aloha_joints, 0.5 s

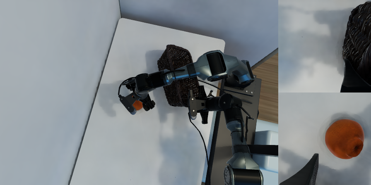R joints 26 127 -108 1 69 -28, 423 -91 84, 6 5 -100, 80 -60 1, 100. L joints -79 123 -96 29 66 -112, 185 -113 101, 44 -1 -90, 33 -93 17, 13. Camera 368 105 1066, 6 -22 -97, -97 -25 -1
[-1.387, 2.140, -1.671, 0.513, 1.149, -1.950, 0.13, 0.458, 2.225, -1.884, 0.025, 1.212, -0.487, 1.00]

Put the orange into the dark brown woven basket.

[-1.387, 2.140, -1.671, 0.513, 1.150, -1.950, 0.00, 0.453, 2.331, -1.840, 0.051, 1.029, -0.515, 1.00]
